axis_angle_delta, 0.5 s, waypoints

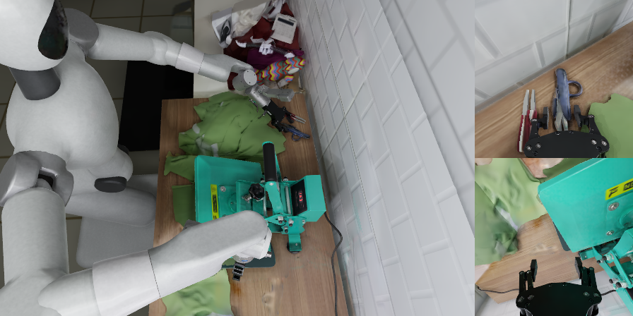R 425 -373 246, -1 0 -100, 37 93 0, 65. L 664 167 20, 67 -41 -62, -53 -85 -1, 44. Camera 401 -495 1054, 4 45 -89, 100 -9 0

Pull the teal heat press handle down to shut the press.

right position: 0.0 0.0 0.0; gripper: 6.6
left position: -2.2 -0.6 6.8; rotation: 0.51 -0.46 -0.72 3.0; gripper: 6.0
